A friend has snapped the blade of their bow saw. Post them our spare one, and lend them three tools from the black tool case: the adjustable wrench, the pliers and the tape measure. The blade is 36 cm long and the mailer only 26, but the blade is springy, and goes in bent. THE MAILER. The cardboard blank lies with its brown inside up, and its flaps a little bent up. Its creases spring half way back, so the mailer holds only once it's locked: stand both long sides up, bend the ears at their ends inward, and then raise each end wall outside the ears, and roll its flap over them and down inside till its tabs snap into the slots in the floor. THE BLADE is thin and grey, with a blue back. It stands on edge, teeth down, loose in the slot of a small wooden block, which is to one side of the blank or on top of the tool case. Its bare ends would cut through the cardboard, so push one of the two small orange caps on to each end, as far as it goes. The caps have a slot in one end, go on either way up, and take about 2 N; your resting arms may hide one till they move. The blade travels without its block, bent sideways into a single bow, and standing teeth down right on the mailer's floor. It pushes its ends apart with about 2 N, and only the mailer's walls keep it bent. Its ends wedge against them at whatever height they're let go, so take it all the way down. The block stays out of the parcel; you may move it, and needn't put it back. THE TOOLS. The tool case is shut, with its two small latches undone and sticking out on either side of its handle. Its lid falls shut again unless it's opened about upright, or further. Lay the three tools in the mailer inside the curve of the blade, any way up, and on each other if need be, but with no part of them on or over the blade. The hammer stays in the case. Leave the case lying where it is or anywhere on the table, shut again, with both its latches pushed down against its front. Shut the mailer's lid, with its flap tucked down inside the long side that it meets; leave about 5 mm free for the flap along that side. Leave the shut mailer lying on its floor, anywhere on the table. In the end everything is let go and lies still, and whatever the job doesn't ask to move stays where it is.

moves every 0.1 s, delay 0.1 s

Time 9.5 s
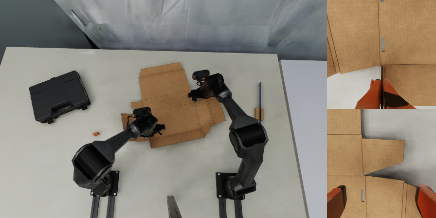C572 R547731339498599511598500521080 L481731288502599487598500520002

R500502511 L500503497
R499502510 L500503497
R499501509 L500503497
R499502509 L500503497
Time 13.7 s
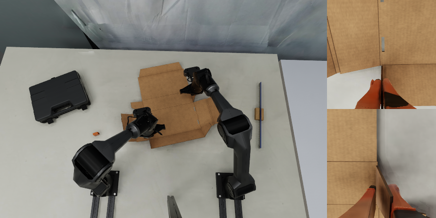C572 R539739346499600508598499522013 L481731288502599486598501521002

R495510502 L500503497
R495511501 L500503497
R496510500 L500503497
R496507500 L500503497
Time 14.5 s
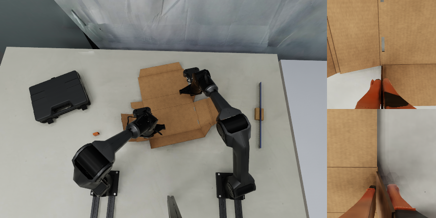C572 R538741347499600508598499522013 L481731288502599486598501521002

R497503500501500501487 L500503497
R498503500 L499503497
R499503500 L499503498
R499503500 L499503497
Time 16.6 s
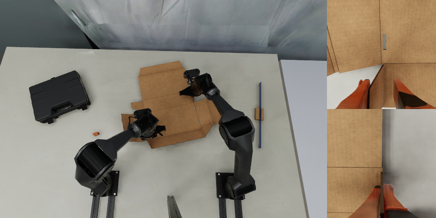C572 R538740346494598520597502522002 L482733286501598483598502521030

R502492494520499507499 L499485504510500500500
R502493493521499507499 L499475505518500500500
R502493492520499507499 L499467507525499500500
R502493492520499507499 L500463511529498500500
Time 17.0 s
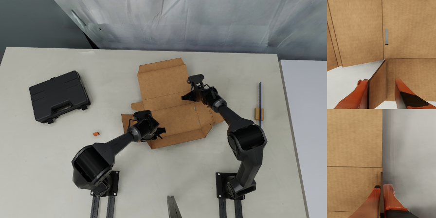C572 R538738344485589543597504524002 L481729284499600492598503520030

R502494492519499507499 L496472520521491496535
R503495492518499507499 L491481527513484493535
R503495491518499506499 L487487532507479490520
R502496491517500505499 L485489532504477490500
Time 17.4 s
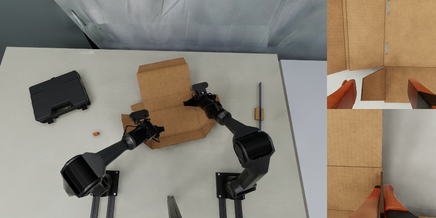C572 R539736342477575562596506528002 L478724289501600506595497532064

R503497491517499505499 L485489532504476489500
R504497491517499505499 L487488532504477489500
R502498494511500504499 L488488533504477489500
R501499497505500502499 L488488533504477489500
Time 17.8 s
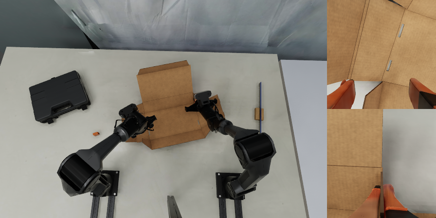C572 R539735339472560575595506530002 L473723296508599506583490555064

L487490533503476489500
L486490533503476490500
L487491533502477490500
L487491532502477490500
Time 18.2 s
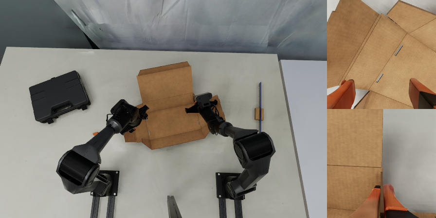C572 R540735339472559576595506530002 L469723304517598506564485575064

L488492532501477490500
L489492531500477490500
L490493531499477490500
L490493530498478490500
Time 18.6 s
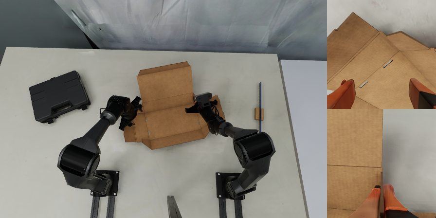C572 R540735339472559576595506530002 L466724312526596507542483589064

L491494529498478490500
L492495527496479490500
L494496527495480489500
L495496527494480489500
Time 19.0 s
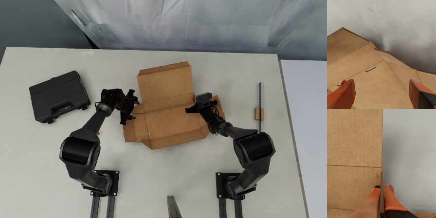C572 R540735339472559576595506530002 L465725319534594507521485597064

L498497526493481488500
L500497525492482488500
L501497524492484488500
L501497522493486489500
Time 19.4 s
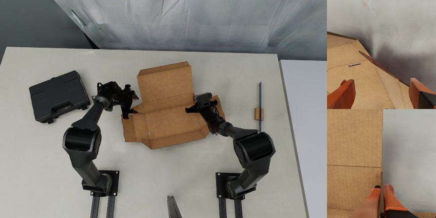C572 R540735339472559576595506530002 L466728327547588504497497600064

L500496519495488491500
L499493513498492495500
L498492512499494496500
L497492512499494496500
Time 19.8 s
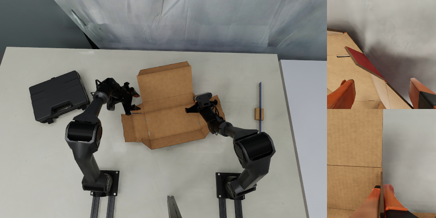C572 R540735339472559576595506530002 L468729330554584503488505599064

L497493513498493496500
L497494513498493496500
L497494513498493495500
L496493511499495496500
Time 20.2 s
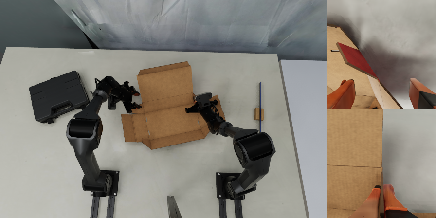C572 R540735339472559576595506530002 L468730333559581502482510598064

L495492509500496498500
L495491507
L495490505
L495490505
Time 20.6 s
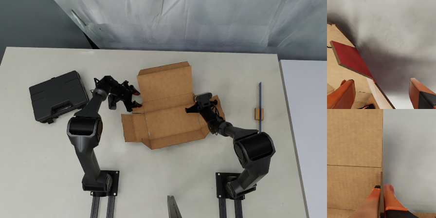C572 R540735339472559576595506530002 L468731334561579502481513597064

L495491505
L495491505
L495491505502499501500
L495491505502499501500
L495491505502499501500
L495491505502498502500
L495491505503498502500
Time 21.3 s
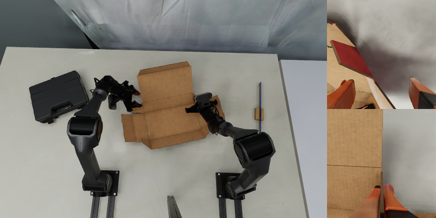C572 R540735339472559576595506530002 L469730334561579502480513597064

L495492504502499501500
L495492504503499501500
L495492504503499502500
L495492504503500502500
L495492504503500501500
L495492504503499501500
L495492503503500502500
L495493503503500502500
L496493503
L496492503
L496492503
L503500504
L509506505
L511509506503499501500
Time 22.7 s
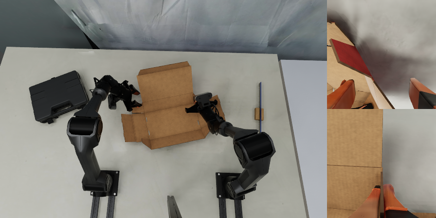C572 R540735339472559576595506530002 L469731334561579502480513597064

L509507506
L507506505
L506505505503500502500
L506505505503500502500
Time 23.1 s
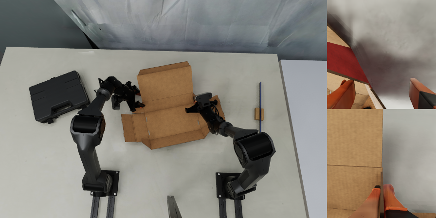C572 R540735339472559576595506530002 L472735335561579502479513597064

L506505505
L506503505503499501500
L505502506503499501500
L505502506503500501500
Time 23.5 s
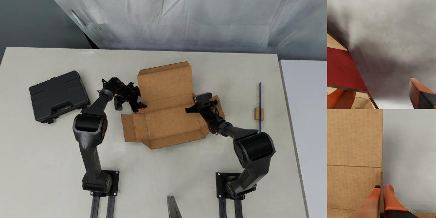C572 R540735339472559576595506530002 L474737335561579502479513597064

L504502505503500501500
L502499506503500501500
L501496506504499501500
L500495506504499501500
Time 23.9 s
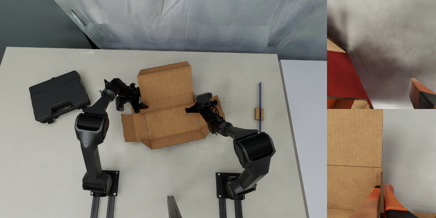C572 R540735339472559576595506530002 L476739335561579501479514597064

L499495506504500501500
L499495505503500501500
L499495505503500501500
L499495505503500501500
L499495505503500501500
L499495505503500501500
L499495505503500501500
L499496504503500501500
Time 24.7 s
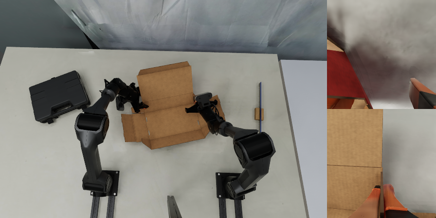C572 R540735339472559576595506530002 L476739335561579502479513597064

L499497503
L499497502
L499497502
L499497502
L499497501
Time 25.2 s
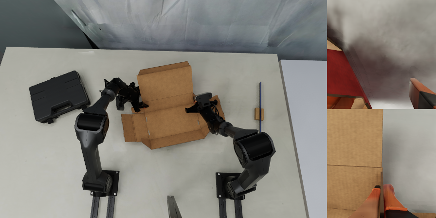C572 R540735339472559576595506530002 L476738336561579503479512597064

L499498501
hold
hold
hold
L501500497500500500482
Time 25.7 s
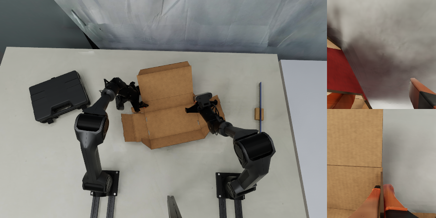C572 R540735339472559576595507530002 L476738336560580504479511597064

L502500494500500500482
R500500500501499500521 L502500491500500501475
R499500500501499499521 L503500488499500501482
R499499501501499499513 L503501490499500500491
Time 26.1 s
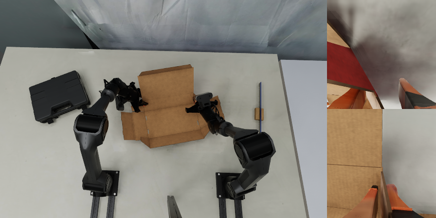C572 R540735338473560575595507529015 L476737335560580505478510597036

R498498502 L502503493
R500488496 L501503495
R502479491 L502503495
R504471487 L502503495
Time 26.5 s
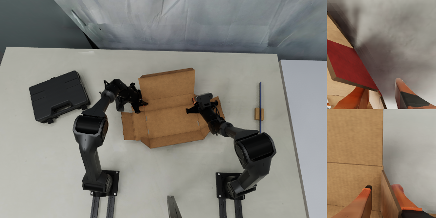C572 R541735337473561575595506529022 L476736334560580505478510597031

R504467486 L502503496
R504467486 L503500491499500500487
R504467486 L504498486499500500487
R513480495498499494500 L504497484499500500484
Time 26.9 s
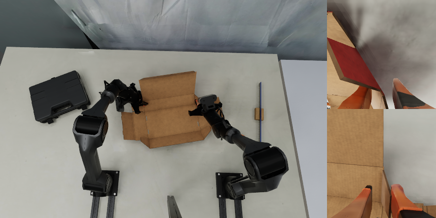C572 R543726332473561575595506529022 L476736333560580505478510597022

R522493503494499487500 L504497484499500499490
R527501507490497483500 L505496483499500499487
R529501508489496482500 L505497482499500499489
R529499505487495483500 L505500484501500500493
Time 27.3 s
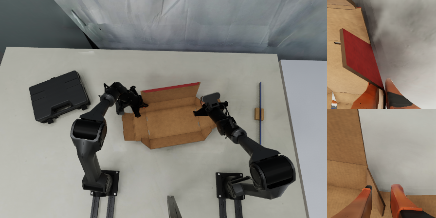C572 R552725331482573566595495531022 L478733326561580503480511597004

R528498502486492483500 L502503488504499501500
R527498498485490485500 L502503490506499502500
R526498494484488487500 L502503492507499502500
R523497490483487491500 L501503495505499501498
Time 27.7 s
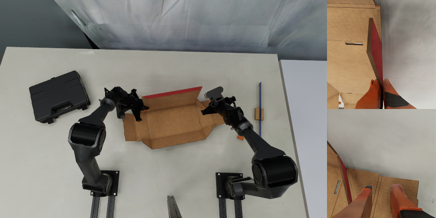C572 R561725330491585552590485541022 L479733324559580508480506598003

R522496488483486492500 L500503497
R520495485483485495478 L500503498
R520494483483484497478 L500503499
R520496481484482500492 L500503499
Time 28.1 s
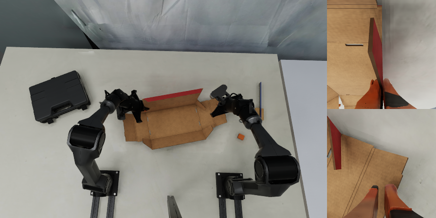C572 R570724323491595529580489559000 L479733323559580510480502598003

R521498480485482502500 L500503499
R513499488491487502500 L500503499
R511505493496492502500 L500503499
R510509498499496501500 L500503499
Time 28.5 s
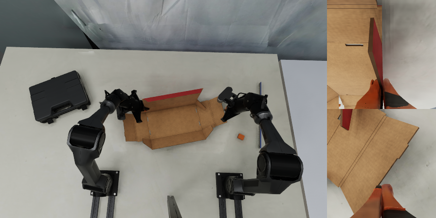C572 R576724317487598513570500572000 L479733323559580511480502598003

R511512499 L500503499
R509512499500498501500 L500502499
R508510501 L500502499
R506508502 L500502499
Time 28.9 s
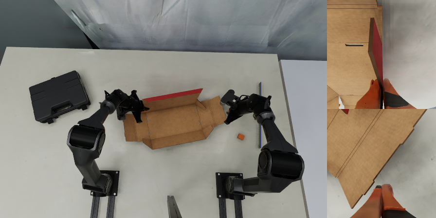C572 R579728315485598511568502574000 L479733323559580511479502598003

R506507503 L500502499
R505507504502500500500 L500502499
R506507504501499500500 L500502499
R505507503 L500502499
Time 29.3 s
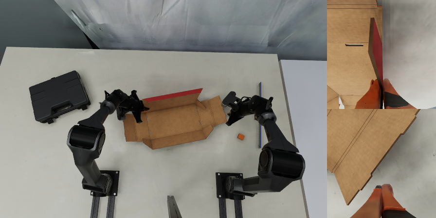C572 R581730314485598510567503574000 L479733323559580511479502598003

R503504504 L500502499
R501502505
R501501506
R501501506
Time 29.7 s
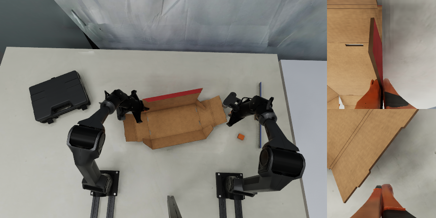C572 R582731314485598509566503575000 L479733323559580511479502598003

R500501506
R500501506
R500501506
R500500506
R500500506
R500501506
R500500506
R500500506
R500500506
R493512502502501500500
R485524499502502501500
R475522496
R467514496
R465505497
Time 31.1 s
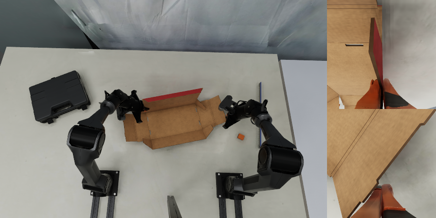C572 R577737312485598510567503574000 L479733323559580511479502598003

R463501495
R468497496
R473494498
R477492499
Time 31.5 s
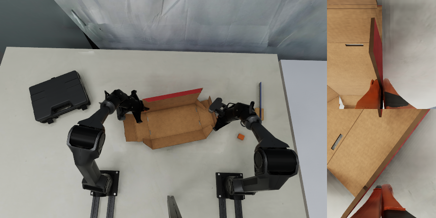C572 R566737309484598509568504574000 L479733323559580511479502598003

R478491499
R476491498
R475492498
R494491501
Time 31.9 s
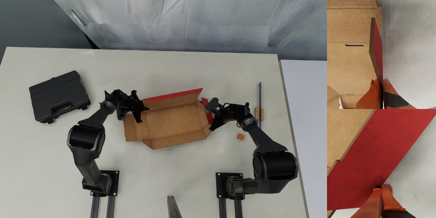C572 R563735309487598512568500573000 L479733323559580511479502598003

R511490504
R513491505
R515487493502505501500
R514482480504509501500
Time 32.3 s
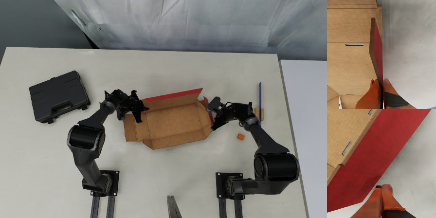C572 R566733309485598512569502573000 L479733323559580511479502598003

R512483477504510501500
R510485472504512501540
R509486467504514502540
R507488471503513502540
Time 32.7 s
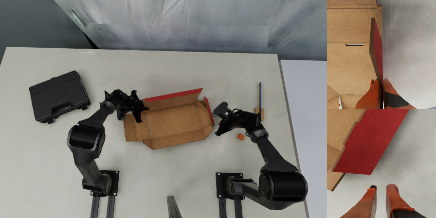C572 R570727299486597517577500564032 L479733323559580511479502598003

R499493471503513501540
R492497471503513501540
R490500472503512501529
R494499485504508500513
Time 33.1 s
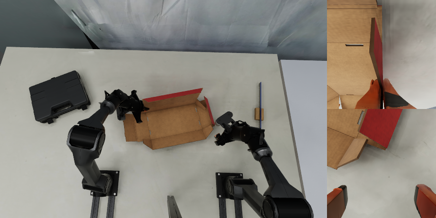C572 R569726289487597520585501553083 L479733323559580511479502598003

R492500492504507500500
R490501495505506500500
R489502495504506501500
R491501496504506501500
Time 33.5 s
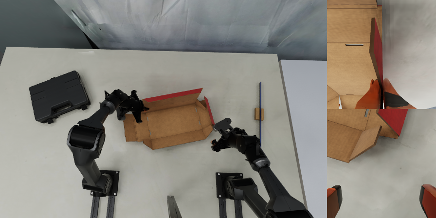C572 R566728283489597522589500546091 L479733323559580511479502598003

R492500498504505500500
R493500499504504500500
R494500499504504500500
R494500499504504501500
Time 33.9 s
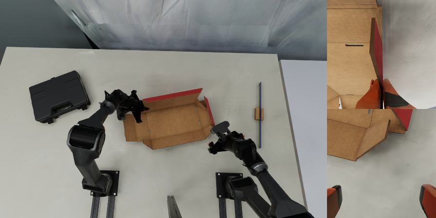C572 R563729281490597524591499542091 L479733323559580511479502598003

R493500499504503501500
R495499501503502500500
R497497503503501500500
R498497505503501500500
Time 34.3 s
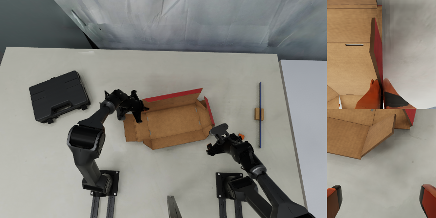C572 R562729279491596525592499539091 L479733323559580511479502598003

R498497505
R498497505
R498497505
R498497505503499501500
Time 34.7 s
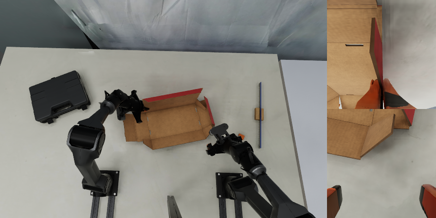C572 R562729280491596525592498538091 L479733323559580511479502598003

R499497504
R499497503
R499497503
R499498503
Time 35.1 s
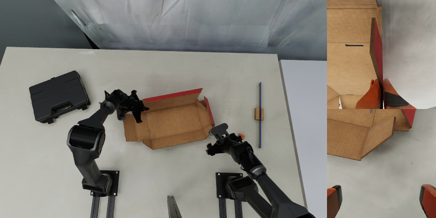C572 R562729280491596526592498540091 L479733323559580511479502598003

R499498503
R499498503
R499498503
R499498503
R498498503
R499499502
R499499502
R499499501
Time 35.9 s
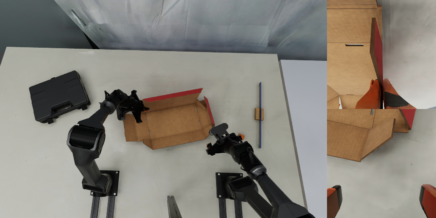C572 R562729280491596527592498540091 L479733323559580511479502598003

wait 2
R499509504
R498519506
R498527508
R498530509
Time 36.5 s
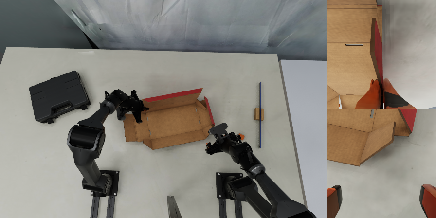C572 R562732282490595528592498540091 L479733323559580511479502598003

R499532509
R498530510
R499519514501504502500 L501501500
R499507518503507503500 L501501500499501500498
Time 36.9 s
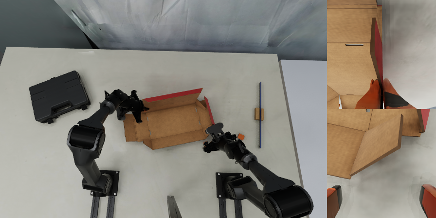C572 R561742285490596528592498539091 L479733323559580511479502598003

R498499520504511508500 L502501500
R496495523504514512500 L502501500499502500498
R495493525505516514505 L502501500
R495491528506518514505 L503501500500504500498
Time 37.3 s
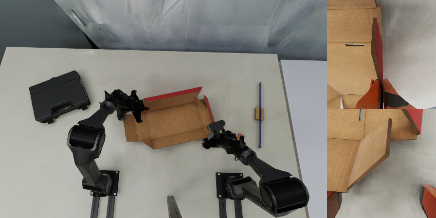C572 R560743289483594530596509526093 L479733323559580512477502597003

R497491525506514510500 L502501499500504501498
R498491524506514507500 L503501498500505501498
R499491521505513504500 L503501497500506501498
R500492520504513503500 L504501496500507500498
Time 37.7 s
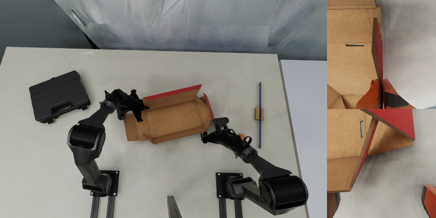C572 R558741294479590538598517512095 L479733324559580513476502597003

R500494515503510502500 L503501496500507500498
R500494514504509502500 L503501495500507500498
R500493514504509502500 L503501495500507501498
R499491514505509503500 L503501495500507501498
